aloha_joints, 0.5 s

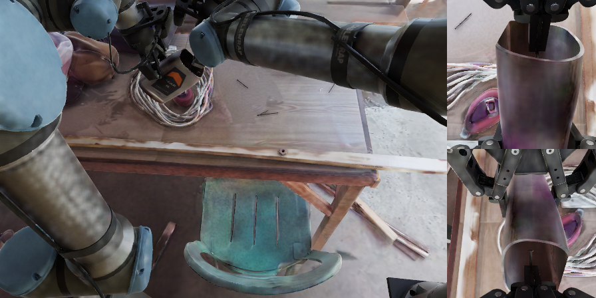R joints -38 -120 -79 -53 105 -37, 521 175 203, -1 42 -91, 100 1 0, 2. L joints -81 -97 -108 -66 75 98, 521 262 174, 0 -28 -96, -100 -1 0, 57. Camera -111 -5 764, 56 11 -82, 11 -99 -6
[-1.419, -1.687, -1.890, -1.159, 1.317, 1.710, 0.65, -0.665, -2.101, -1.372, -0.924, 1.840, -0.642, 0.02]

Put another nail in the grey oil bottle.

[-1.419, -1.687, -1.890, -1.159, 1.317, 1.710, 0.19, -0.700, -2.051, -1.435, -0.925, 1.832, -0.651, 0.19]
